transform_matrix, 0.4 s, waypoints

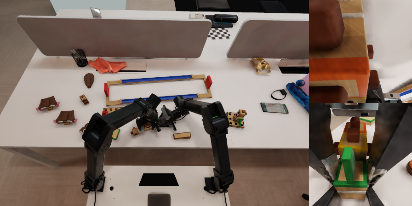R 325 -1 18, -34 88 -33, 93 36 0, 31. L 324 3 48, 13 -35 -93, 93 36 -1, 31. Camera -93 41 915, 53 -2 -85, 0 -100 2
right matrix: -0.118 0.935 -0.335 0.325 0.313 0.355 0.881 -0.001 0.942 -0.001 -0.335 0.018; gripper: 0.031
left matrix: -0.331 0.935 0.129 0.324 0.865 0.355 -0.354 0.003 -0.376 -0.006 -0.926 0.048; gripper: 0.031

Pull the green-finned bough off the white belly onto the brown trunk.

right matrix: -0.125 0.934 -0.335 0.321 0.352 0.358 0.865 -0.009 0.928 -0.010 -0.373 -0.008; gripper: 0.000
left matrix: -0.305 0.934 0.187 0.334 0.837 0.357 -0.415 -0.001 -0.454 0.030 -0.891 0.074; gripper: 0.000
